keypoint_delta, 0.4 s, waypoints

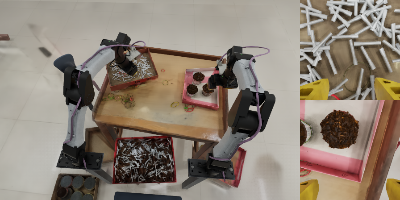R 351 739 528, 0 98 19, 100 0 2, 72. L -112 763 667, 26 93 27, 73 0 -69, 48. Camera 881, 0 85 52, 100 0 0

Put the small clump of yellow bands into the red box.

R500499500495501499504501498 L549464463504499496498500503
